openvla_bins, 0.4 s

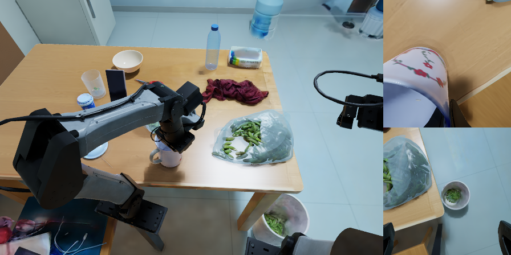R 386 -5 479, 17 18 97, 95 25 -21, 98. L -41 64 682, 8 52 85, 75 53 -40, 6. Camera 698, 0 -60 -80

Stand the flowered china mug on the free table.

102 129 157 114 123 89 49 128 128 128 130 129 129 83
